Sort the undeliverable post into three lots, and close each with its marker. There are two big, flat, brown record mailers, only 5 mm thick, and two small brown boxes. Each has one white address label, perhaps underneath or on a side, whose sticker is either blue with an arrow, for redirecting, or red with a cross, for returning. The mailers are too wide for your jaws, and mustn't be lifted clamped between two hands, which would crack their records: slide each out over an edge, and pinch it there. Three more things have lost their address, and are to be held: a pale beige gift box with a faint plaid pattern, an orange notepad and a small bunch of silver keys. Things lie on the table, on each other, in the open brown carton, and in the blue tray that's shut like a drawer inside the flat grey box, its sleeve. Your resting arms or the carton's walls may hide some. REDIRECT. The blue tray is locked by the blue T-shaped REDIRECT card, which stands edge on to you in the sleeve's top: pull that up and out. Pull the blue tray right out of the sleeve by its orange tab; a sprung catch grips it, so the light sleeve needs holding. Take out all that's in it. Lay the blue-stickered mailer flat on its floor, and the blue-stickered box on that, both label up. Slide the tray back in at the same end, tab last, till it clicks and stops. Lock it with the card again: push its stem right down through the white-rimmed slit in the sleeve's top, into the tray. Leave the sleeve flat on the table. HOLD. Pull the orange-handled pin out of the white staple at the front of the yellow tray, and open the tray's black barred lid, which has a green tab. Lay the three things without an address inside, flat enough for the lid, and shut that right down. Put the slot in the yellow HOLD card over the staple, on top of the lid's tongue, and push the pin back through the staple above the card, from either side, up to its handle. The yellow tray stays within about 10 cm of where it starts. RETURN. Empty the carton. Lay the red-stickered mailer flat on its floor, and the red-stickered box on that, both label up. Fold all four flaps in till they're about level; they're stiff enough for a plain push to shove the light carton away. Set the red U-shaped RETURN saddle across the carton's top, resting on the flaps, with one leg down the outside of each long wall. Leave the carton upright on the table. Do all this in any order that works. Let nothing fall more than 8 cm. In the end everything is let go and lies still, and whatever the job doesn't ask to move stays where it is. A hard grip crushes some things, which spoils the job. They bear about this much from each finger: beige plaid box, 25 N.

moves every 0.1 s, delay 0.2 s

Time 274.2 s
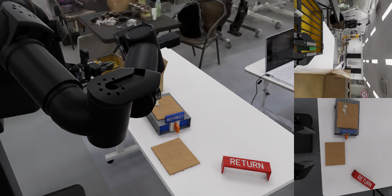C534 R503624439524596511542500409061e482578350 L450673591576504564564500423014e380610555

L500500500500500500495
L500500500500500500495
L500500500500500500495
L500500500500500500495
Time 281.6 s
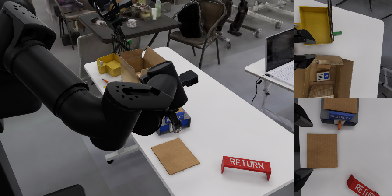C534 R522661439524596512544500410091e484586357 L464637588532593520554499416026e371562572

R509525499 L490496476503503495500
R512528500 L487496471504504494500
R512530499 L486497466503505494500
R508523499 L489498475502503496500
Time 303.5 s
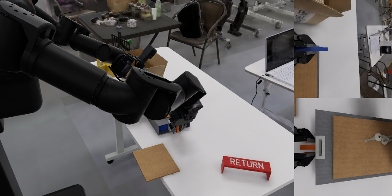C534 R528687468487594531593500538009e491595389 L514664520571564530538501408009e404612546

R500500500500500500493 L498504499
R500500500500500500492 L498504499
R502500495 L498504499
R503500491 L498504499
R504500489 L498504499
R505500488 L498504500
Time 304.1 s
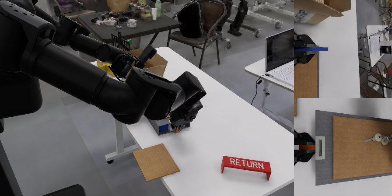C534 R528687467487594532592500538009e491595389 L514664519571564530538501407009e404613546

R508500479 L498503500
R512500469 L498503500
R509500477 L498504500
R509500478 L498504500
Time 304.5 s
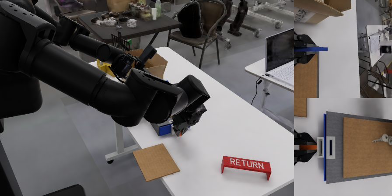C534 R532687459487594532592500538009e491594384 L514664519571564530538501407009e404613546

R510500472 L498503500
R511501470 L498503500
R511501471 L498503500
R512501469 L498503500
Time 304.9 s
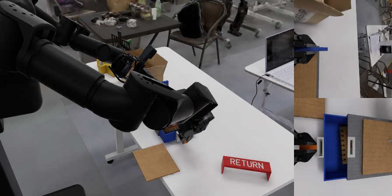C534 R536687449487594532593500538009e490593379 L514664519571564530538501407009e404613545

R511500471e495502488 L498503499
R511500472e495503489 L498503499
R511501472 L498503500
R511501471 L498503500
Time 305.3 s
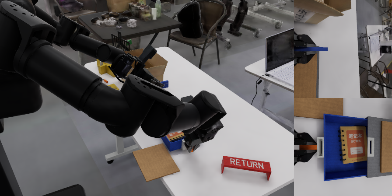C534 R540687439487594531592500539009e489592374 L514664519571564530538501407009e404613545

R509500477 L498503500
R508500481 L498503499
R507500484 L498503499
R505500487 L498503500
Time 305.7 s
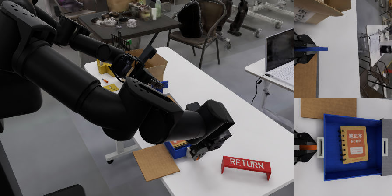C534 R543687429487594531592500538009e488592371 L514664519571564530538501407009e404613545

R504500490 L498503500
R503500493 L498503499
R503500494 L498503500
R503501494 L498503500
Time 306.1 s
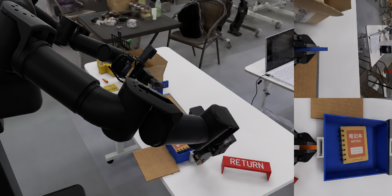C534 R545687425487594531593500538009e488592371 L514664519571564530538501407009e404613545

R503501493 L498503499
R502501494 L498503500
R501501497 L498503500
L498503499
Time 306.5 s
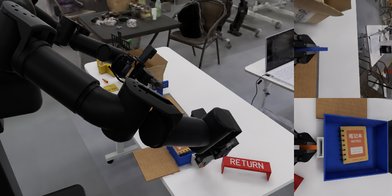C534 R546688422487594531593500538009e488593371 L514664519571564530538501407009e404613545

L498503500
L498503500
L498503500
L498503500
L498503499
L498503500
L498503500
L498503500
L498503500
L498503499
L498503500
L498503500
R500500500500500500514 L498491499
R500500500500500500508 L498478499
R500500500500500500522 L506480486
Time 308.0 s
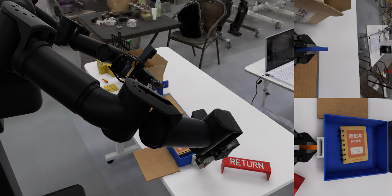C534 R546688422487594531593500538010e488593371 L513664519570565530538502408009e405613545

R501500499500500500516 L515485474500500497492
R501500499500500500511 L512492473
R502491497 L511494473
R502482494 L513494470
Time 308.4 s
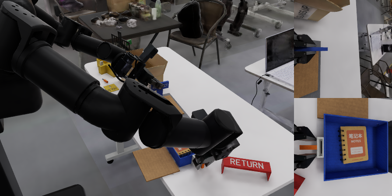C534 R546688422487594531593500538032e488592370 L515661510570566529537502407009e408613542

R504481494 L512493471
R504481495 L512493473
R503479495 L513494471
R504482495 L512493472e511506479
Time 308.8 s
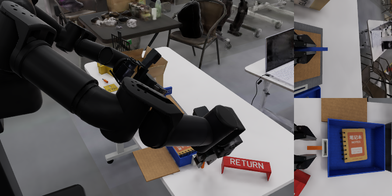C534 R547682420487594531592500538032e488590367 L518661500569565530538502407009e414616535

R503490497 L512493473499501498492e511505479
R501497500 L512495471
L510495473
L509495477
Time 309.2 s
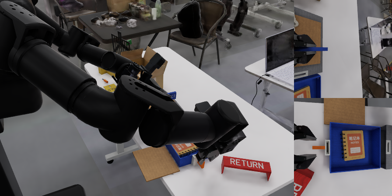C534 R548678418487594531592500538032e487587365 L522661488570565529537501407009e418617526

L509495482
L508494482
L507494486
L507494489
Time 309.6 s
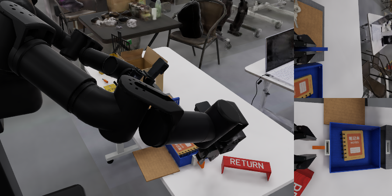C534 R548678418487594531592500538032e487587365 L524662480570565528537501407009e422618520

L507494492
L506493496e507494501
L505495498e506494502
L506497498
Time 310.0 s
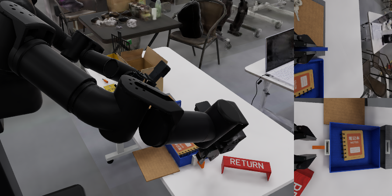C534 R548677419487594531592500538032e487587365 L525662476570566528537501407009e423618516

L506500497
L506499495
L504497497
L503495499
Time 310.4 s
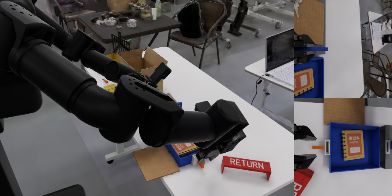C534 R548677419487594531592500538032e487587365 L525663475570565529537501407009e425617516

L503494500
L503494500
L503495500
L503496500
L502497500
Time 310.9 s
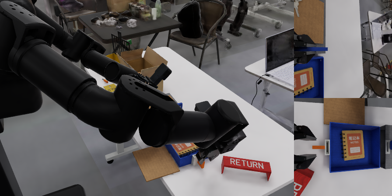C534 R548677418487594531593500538032e487587365 L526663474571565529537501407009e425617515

L502497500
L502498501
hold
hold
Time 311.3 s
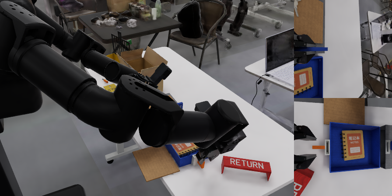C534 R548677418487594531593500538032e487587365 L526663474571565529537501407009e425617515

hold
L502500499
L505501497
L504503498
L501503500
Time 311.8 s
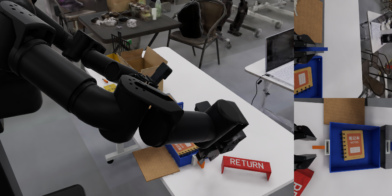C534 R548677418487594531593500538032e487587365 L527663474571564528537501407009e425617515

L499506501
L499508500
L498510500e502498502
L498508499e502497503
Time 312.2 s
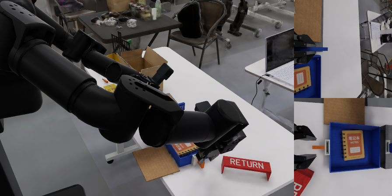C534 R548677418487594531593500538032e487587365 L528664474571564529537500407009e426616514

L499504501
L500502502
L499502501
L499502501
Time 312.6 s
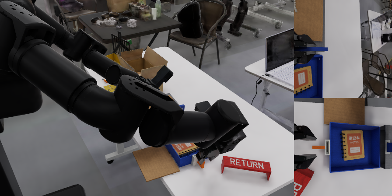C534 R548677418487594531593500538032e487587365 L528665473571564528537500407009e427616513

L499502501
hold
L499508501
L500514501
L499515500
L498513498
L499510498
L499509498
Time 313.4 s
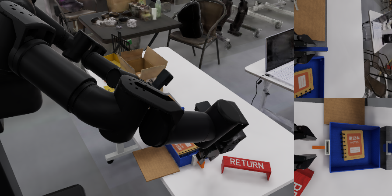C534 R548677418487594531593500538032e487587365 L528670474571564529537501407009e426617512

L499506498
L499506497
L499507497
L499508497e502498500
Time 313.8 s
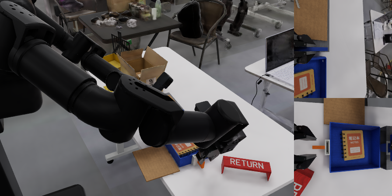C534 R548677418487594531593500538032e487587365 L528673474571564529537501407009e426617511

L499505498500501500524e502498501
L500501498500501500524
L499501499500500500519
L499500499500500500506
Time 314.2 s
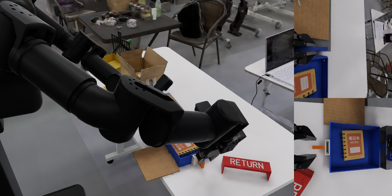C534 R548677418487594531593500538032e487587365 L528675474571564528537500407026e426617511

hold
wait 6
R497500505499508501509 L490492497
R494500511498516501509 L481483493
R492499514499515500515 L477477495
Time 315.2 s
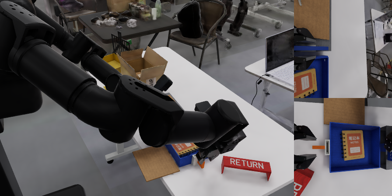C534 R548678418488594531594501533035e487587364 L526673473571564529537501407031e426617513

R492500513499513501510 L476475501
R494500509499511501506 L479478504499501500500
R495500510499510500511 L481481512499502501508
R495500509499511500510 L481482520500502501508
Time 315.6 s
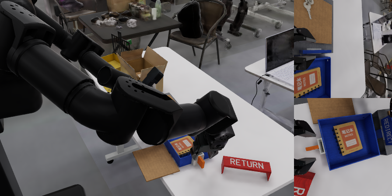C534 R545677423494595531599502512049e486586362 L517664473571564528536500407031e422617520

R494500509499512501507 L481481527500501501506
R496499507499506500500 L489487516
R496499508499507500509 L488493518500501500507
R496500510499511500509 L482496523499502501507
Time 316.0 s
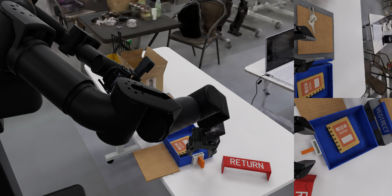C534 R544677425498595530600503498058e486587362 L510659480570566527535501406038e417616530

R494500512499511501506 L479498529500501501505
R494500511499510501511 L478498528500501501509e472499524
R495500510499511500510 L477501527499502501508e470498523
R494500511499511500507 L476501529499501501505
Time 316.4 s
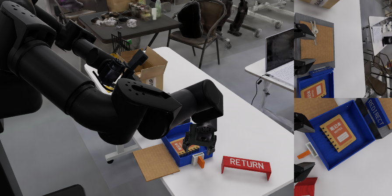C534 R542677429502596527598504481070e487588364 L502656490571566525532501405046e409614540

R495500508500506500500 L485500519
R496500508500507500508 L485500518500501501505
R496500507499510500507 L480500523499502502505
R494500511499511501505 L476502531
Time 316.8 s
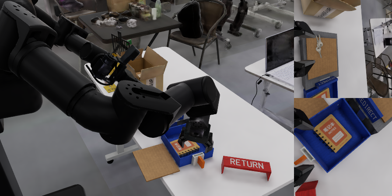C534 R541678431506597526595503468079e487591366 L495656498571567523530500405052e399612549

R496500508499507501500e497512508 L485500519
R497500507500507501506e497512508 L484501518500501501505
R495501508500511501506 L480500523499502501505
R495501509499512500500 L476501531500501502500e465484517
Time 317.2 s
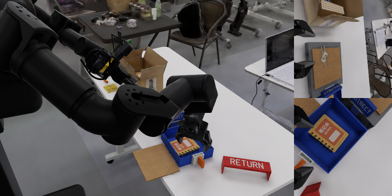C534 R539677434508597523590503456085e486595369 L487657507570569521529500404056e390607556

R497500507499507500500 L485500519e477492509
R497500506500507501506 L485500518500501501500
R497501506499510501506 L481500522
R495501508499510501500 L479501528500501501500
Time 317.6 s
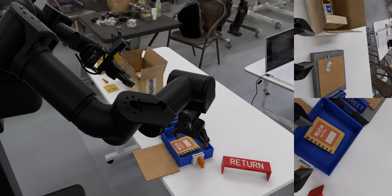C534 R538677437511597520583503445090e485599373 L480657516569570519526500404059e380602561

R495501507500508501500e500503506 L483501520
R495501509499512501506e499506508 L492500511
R498502506497516500506 L497500503
R493502513499516501506
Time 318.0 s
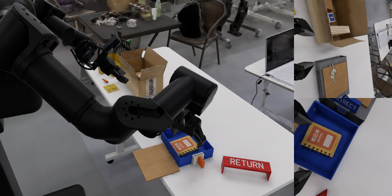C534 R537677439513598516574501432096e483604378 L474657524568571519526501403059e373596564

R492504510499515502500
R493504509500512502500e495508507
R496503505500506501500e502497497
R499504500498505500500
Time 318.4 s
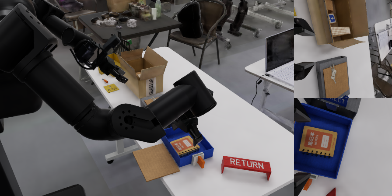C534 R534678445514598513558503419102e480609383 L474657524568570518526501403059e372595565

R498502503498508500500
R496503506499509501500
R495504506499508501500e497504502
R497503504499506500500e500500498
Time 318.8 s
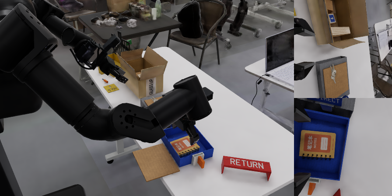C534 R533678446515598509550501413102e480609384 L474657524569570518526500403059e372595565

R498502500
hold
hold
hold
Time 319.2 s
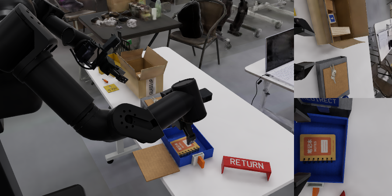C534 R532679447515599508545500411102e480610384 L474657524569570518526500403059e372595565

hold
R502511500
R503520501
R501520502
R501516503
R502513502
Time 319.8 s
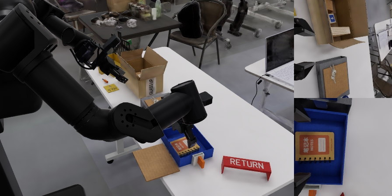C534 R534685447516598508545500411102e480610385 L474657524569570518526500403059e372595565

R501511501
R501509501
R500508501
R500506501
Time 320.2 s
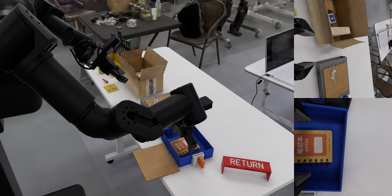C534 R534689448516598508545500411102e480610387 L474657524569570518526500403059e372595565

R500507502
R501507502
R500506501
R500503501
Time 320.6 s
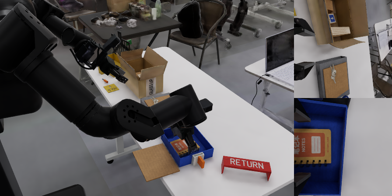C534 R535692448516598508545500411102e480610388 L474657524569570518526500403059e372595565

hold
R499500501500500500460
R499500500500500500460
R500500501501500500467
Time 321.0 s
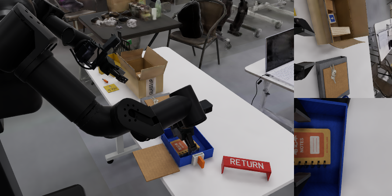C534 R535692448516598507545500411093e480610388 L474657524569570518526500403059e372595565

R500501500500500500484
R500501500500500500484
R500500500500500500484
hold
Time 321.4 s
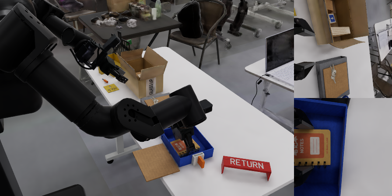C534 R535692448516598508545500411077e480610388 L474657524569570518526500403059e372595565

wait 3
R500489500
R500478500
R501464500
R502456500
R490464500
R477475499501501500490
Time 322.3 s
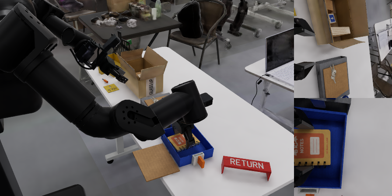C534 R534680448515599507545500411077e479611385 L474657524569570518526500403059e372595565

R466490499500502500490
R464498500500502500490
R461501502501502501490e485507477
R475501501e496498480
